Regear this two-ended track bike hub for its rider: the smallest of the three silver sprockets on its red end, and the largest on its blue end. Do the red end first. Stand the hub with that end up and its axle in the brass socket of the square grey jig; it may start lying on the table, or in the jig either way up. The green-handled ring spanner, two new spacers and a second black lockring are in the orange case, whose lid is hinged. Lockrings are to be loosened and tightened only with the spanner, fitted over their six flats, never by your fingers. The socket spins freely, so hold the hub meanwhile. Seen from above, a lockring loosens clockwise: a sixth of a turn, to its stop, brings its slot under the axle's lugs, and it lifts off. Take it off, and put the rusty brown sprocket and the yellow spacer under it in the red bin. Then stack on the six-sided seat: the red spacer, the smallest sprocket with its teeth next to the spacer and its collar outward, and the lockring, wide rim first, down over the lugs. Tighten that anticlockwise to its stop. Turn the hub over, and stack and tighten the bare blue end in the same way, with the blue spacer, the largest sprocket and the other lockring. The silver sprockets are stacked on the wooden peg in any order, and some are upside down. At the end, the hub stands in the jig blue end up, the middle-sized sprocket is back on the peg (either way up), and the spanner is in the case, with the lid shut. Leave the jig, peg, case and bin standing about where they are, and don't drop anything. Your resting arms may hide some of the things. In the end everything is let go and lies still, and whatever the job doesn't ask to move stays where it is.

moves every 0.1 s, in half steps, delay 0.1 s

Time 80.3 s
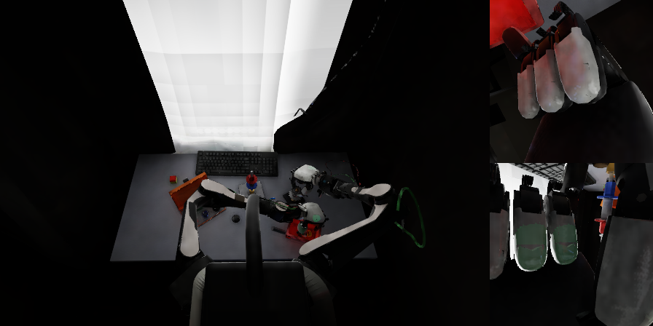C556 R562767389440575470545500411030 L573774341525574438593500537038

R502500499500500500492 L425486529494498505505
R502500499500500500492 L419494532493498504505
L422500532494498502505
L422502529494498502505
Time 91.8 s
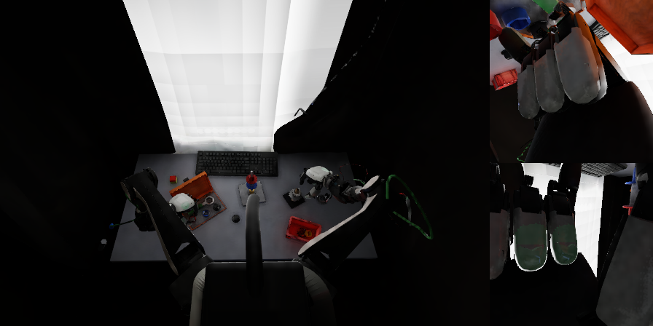C556 R570764389426565483523500403055 L437779357558574466552499586029

R467480502498508507505
R479498502500506503505
R486510502
R489516499498502504500
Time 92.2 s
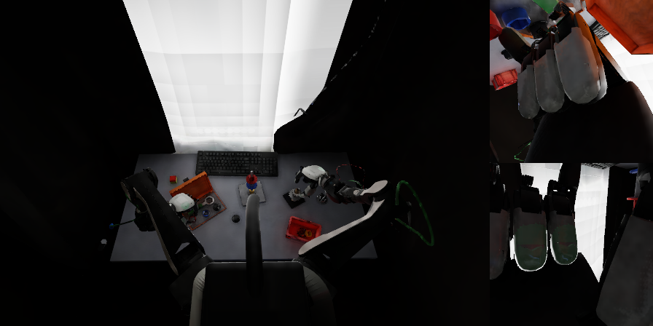C556 R565762389424563486518500402057 L437779357558574466552499586029

R487516498
R492512496
R498512501
R501514502
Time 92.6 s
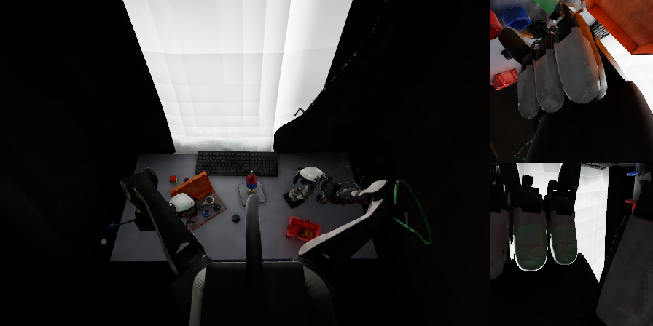C556 R562764388422561486518500402057 L437779357558574466552499586029

R501518502
R503514500
R503506500
hold
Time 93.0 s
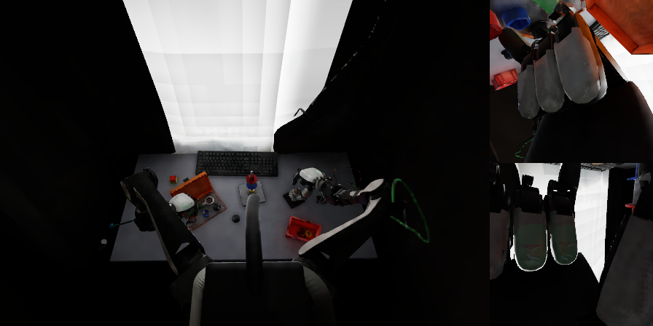C556 R562767388422561486518499402057 L437779357558574466552499586029

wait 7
R500502500500502500500 L508494506
R500504500 L517488514497500500500
R499510498 L533474530
R497516500 L543462542497502500500
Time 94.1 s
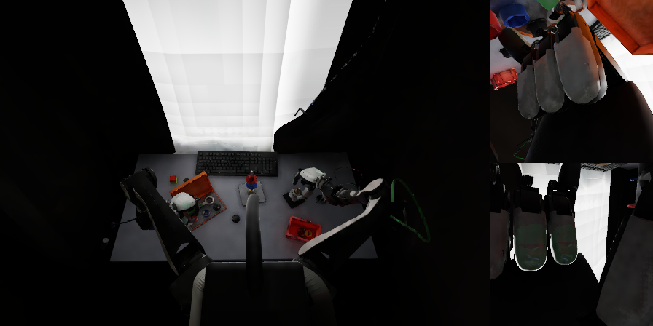C556 R563767389422562487516500401057 L439778358558574464552501586029

R497514500 L535464538
R499514498 L535462541500500500500
R500516500 L541460542497498500500
R500518500500502500500 L545456541497498500500
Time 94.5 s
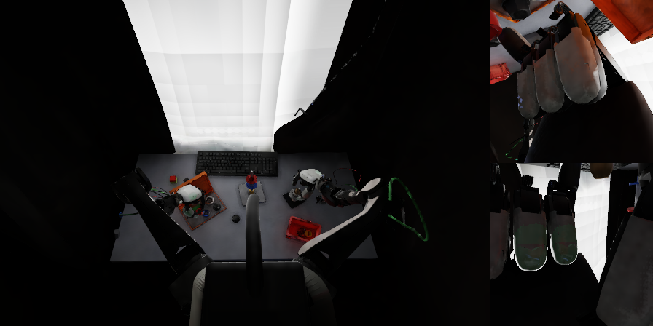C556 R563769389422562487517500401057 L447772365558572462552503585029

R499516498 L546452542499498498500
R497512497 L545450541
R499508498 L544454539502498499500
R498504501500500500473 L545452538502496499500
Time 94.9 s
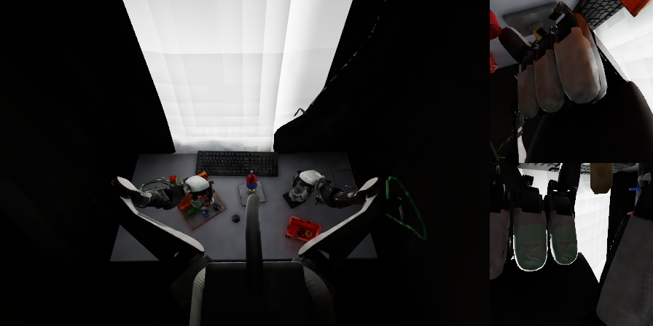C556 R563772389422562487516500401057 L456763372560570461551504586029

R498502501500500500473 L547450536500494497500
R498502501500500500481 L544454533
R500502500500500500494 L546454532503496497500
R500500500500500500494 L547452531502494499500
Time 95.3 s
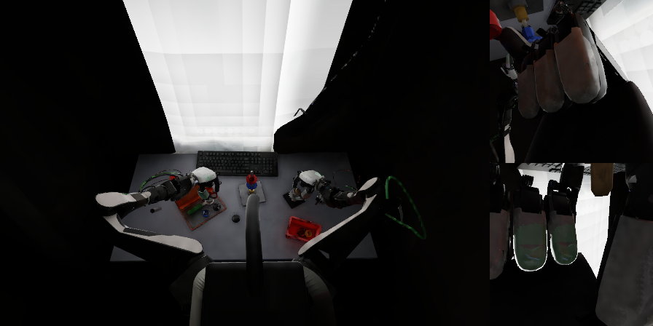C556 R563772389422562487516500401043 L464755378562569463548504587029

R497500500500500500494 L549454527502494499500
R499500498500500500504 L550454528504494499500
L556452526502492499500
L558452522500492497500
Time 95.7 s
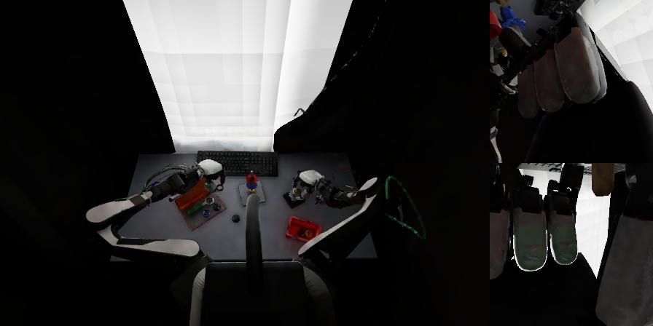C556 R563772389422562488516500401043 L472746384563570466543504590029

L559454523506494500500
L558456525508494504500
L556456523507494502500
L562456521505492503500
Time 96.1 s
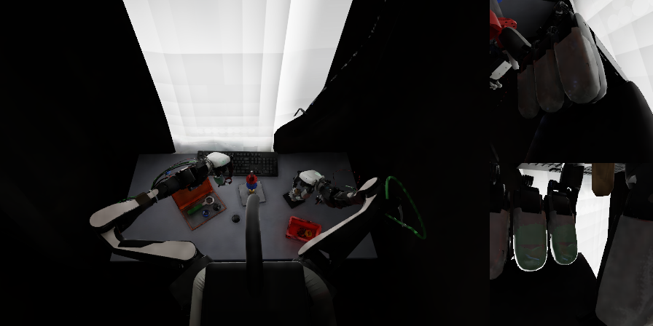C556 R563772389422562488516500401043 L482738388566569472537502593029

L566458520504490502500
L564460517505494503500
L568468516505492503500
L571472516505490503500
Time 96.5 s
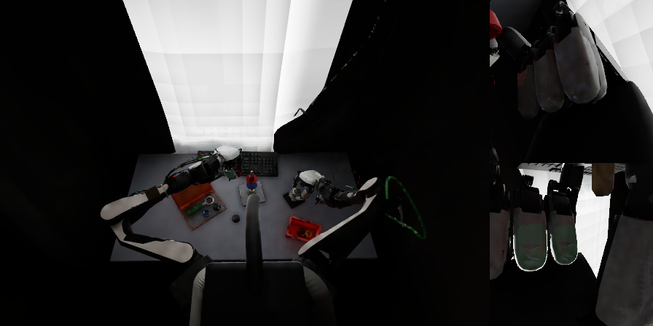C556 R563772389422562488516500401043 L492730392568570478530501595029

L561478514505492506500
L557492509504494505500
L547504510503494503500
L536510509503496503500
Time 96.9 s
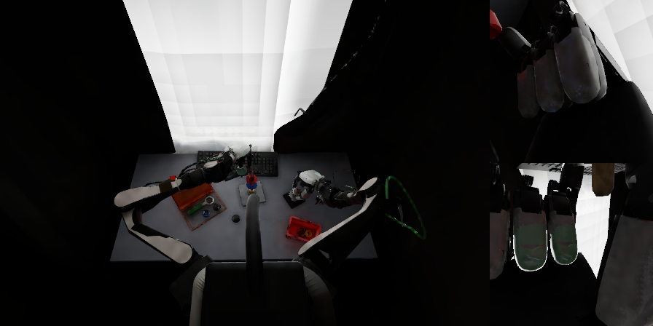C556 R563772389422562488516500401043 L503727394568572484524499597028

L521518503
L511522501
L503522500
L501520502
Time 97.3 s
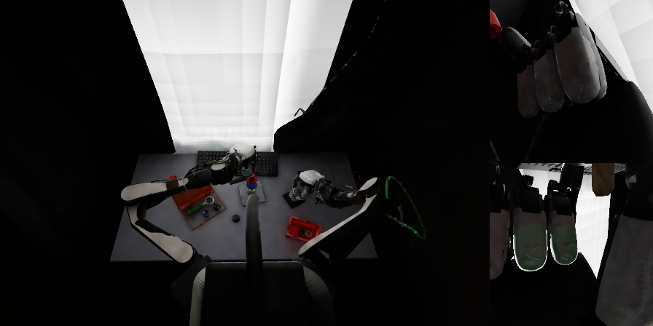C556 R563772389422562488516500401043 L507730395568572486523498597028

L501516502
L501516502
L503516500
L501512502
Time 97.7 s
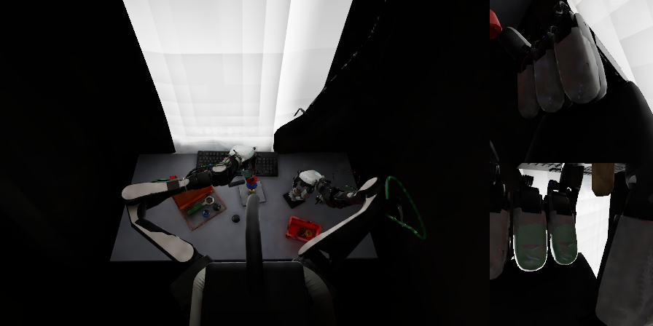C556 R563772389422562488516500401043 L507734395567572486522498598028

L500508500
hold
hold
hold
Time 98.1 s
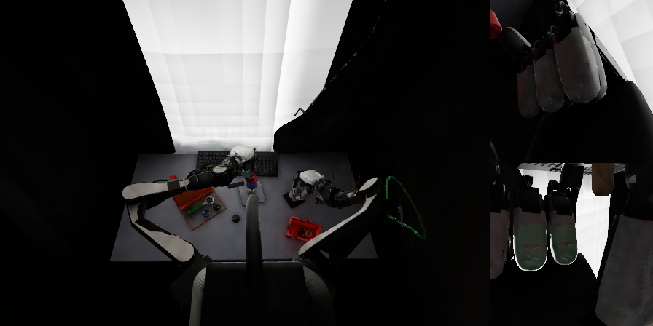C556 R563772389422562488516500401043 L507735395567573486522498598028

hold
R500496500
R500492500
R498474501 L500502500499498498500
R501458502 L500506500
R504448505 L498510501
R505448506 L498512501
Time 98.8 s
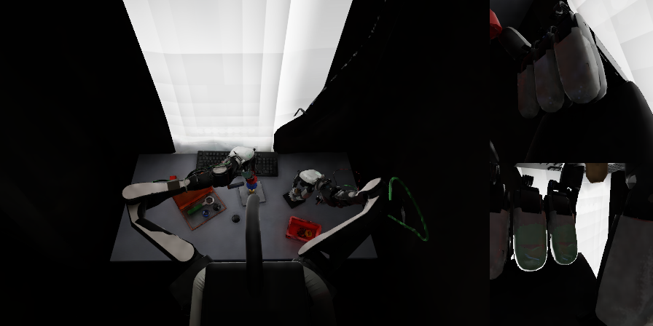C556 R562768388422561487516498401043 L507735395568572486521499598028

R504456505 L500512500
R503470503 L500508500
R500476503 L500510500499496498500
R500478500 L500512500499494498500
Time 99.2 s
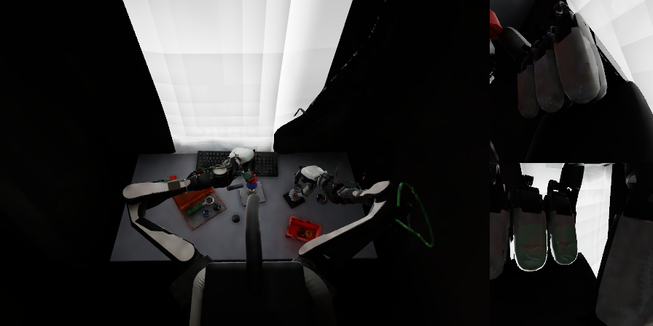C556 R563761389422562487516499401043 L507737395568572486521499598028

R501480502 L499514498
R501488502 L499512498
R501494502 L500510497
L502510499500506500500
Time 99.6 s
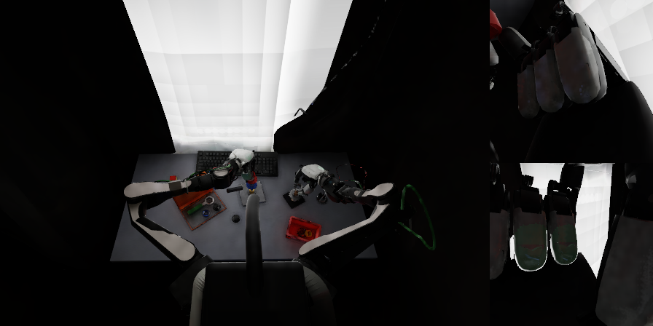C556 R563759389422561487516499401043 L507739395569572487519499598028

L503508500500514500500
L500508500500508500500
L497508503500498500500
L494508502500494500500
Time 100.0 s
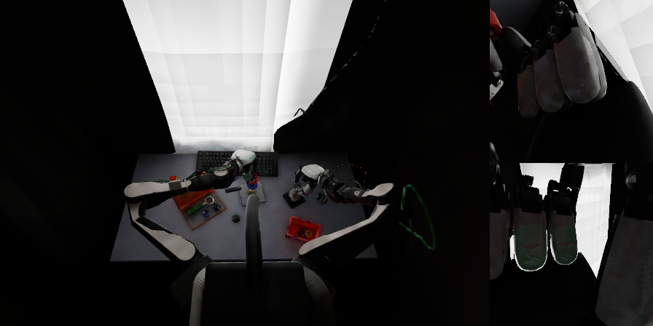C556 R563759389422561487516499401043 L508741395568571483525499597028

L496506501500494500500
L497504500
hold
hold
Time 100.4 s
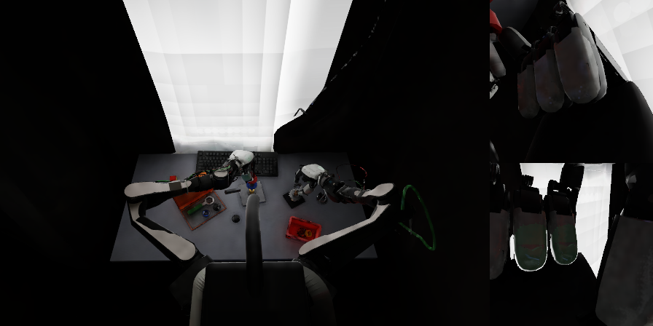C556 R563758389422562487516500401043 L507742396568572486521499598028

hold
R495500497496502501500 L502504499
R488498492491504502500 L500508500
R473496484482510507500 L500516500500500500509
R462496477474514509500 L500524500
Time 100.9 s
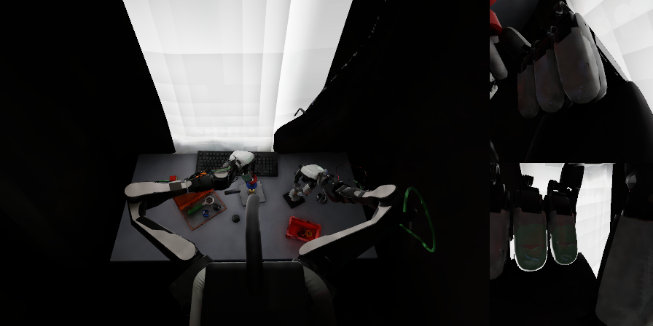C556 R562758388421560486514495401043 L507743395569571486521499598028

R455494472468514512500 L500522500500500503514
R453492472466514513500 L500518500500500503505
R457492474465514511500 L501508502500500500509
R455492472463514513500 L500504500500500500510
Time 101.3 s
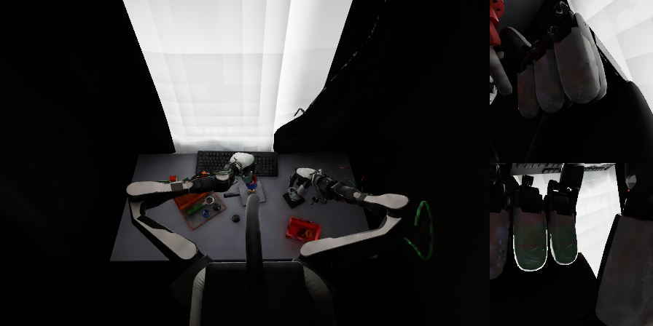C556 R554758382416552482505475403043 L507746395568572486521499598029

R457492474465512514500 L498496501500500500514
R458492472465510514500 L498492501500500500513
R460492474465508511500 L498476501500500500511
R461490475465506511500 L500460503500500500508
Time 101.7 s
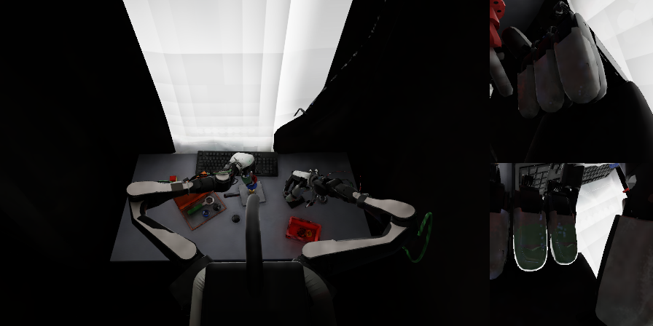C556 R547756377411539479500453412043 L507746395568572486521499598037

R463488479465506511500 L500442503500500497506
R465486480463508513500 L500434503500498497505
R465486480465506511500 L498430501500498497505
R465486480463504513500 L500432500500500497500
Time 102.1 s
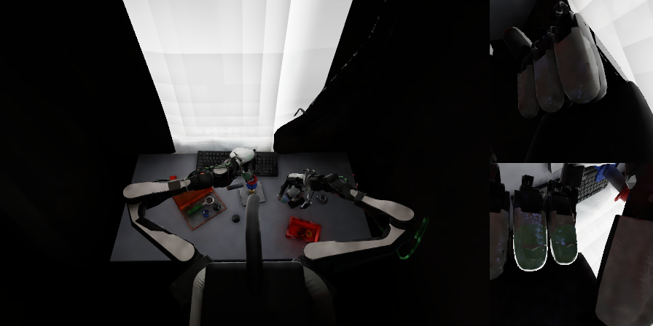C556 R541754372407527475500433426043 L507736395567573485522499598040

R465486480462504511500 L499448493506508498500
R465486480462506511500 L498462486512514498500
R463486481462504511500 L493482477517524501500
R462486480462504511500 L494492471521530503500
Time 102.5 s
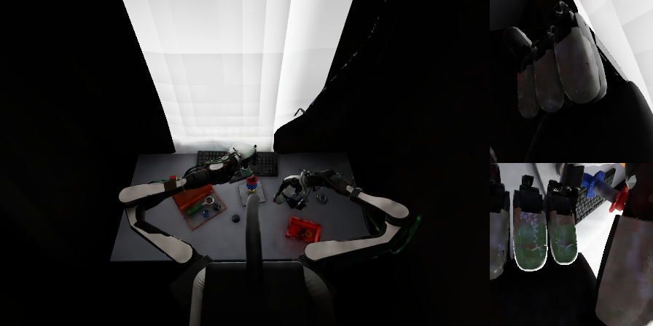C556 R534751368404514474503417444043 L507727393566573485529494596040

R460486481462504511500 L493498470522532505505
R462486480461504510500 L491502468522530505505
R463486481459504511500 L491500468522530505505
R462484480459504511500 L490500467522532505500
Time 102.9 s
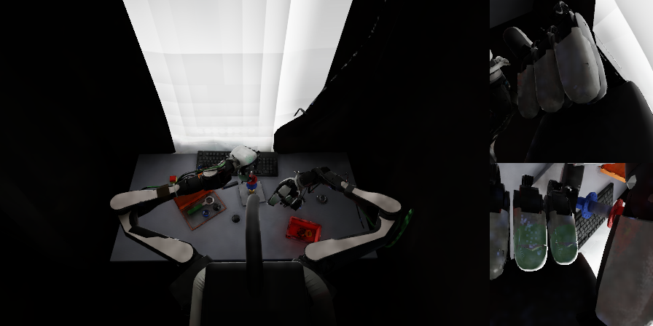C556 R528748364403500476508406467043 L506726388560578483549481585041

R460484481461504510500 L490498467522532505500
R463486479460502508500 L488498468521532506500
R462486480460504508500 L487498466522530508500
R462486480460504508500 L487496466521530506500
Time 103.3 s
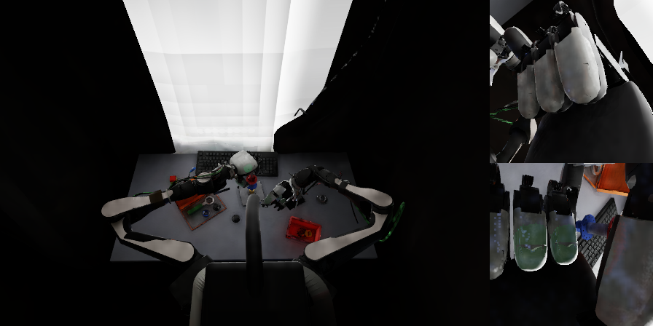C556 R521744361403488481514401491043 L505726381554583482567472569041

R461484478460502508500 L487496466522532508505
R462484480458502509500 L487496466522532508505
R462484480459502511500 L489494465522530508505
R462486480458502509500 L489494462521530506500
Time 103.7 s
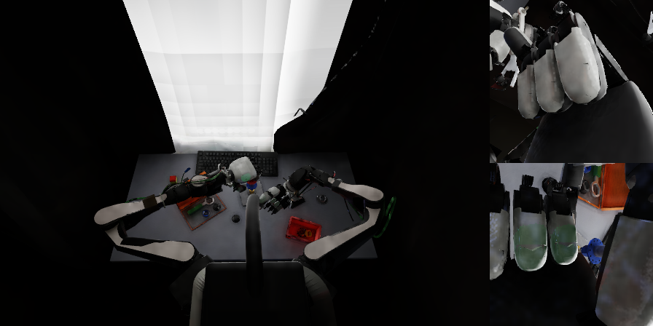C556 R514740357403477488520404517043 L504725375545588484581467548042

R463486481460502508500 L489494462521532506500
R463486481461502507500 L489496462519532507500
R465486483462502508500 L487496463521532509500
R466486482464500507500 L489496465521532509500
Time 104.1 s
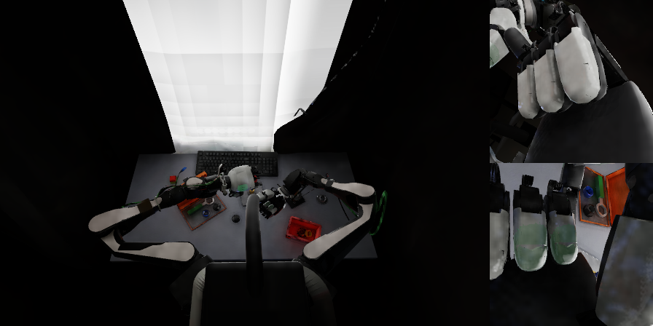C556 R507737354405470497526412540043 L502724367538592488591466524042

R471490485471500506500 L489494465522532508505
R480494488481498506500 L489496465522530508505
R490500495491500502500 L489500462521532509505
R496502498 L489502462522532510500
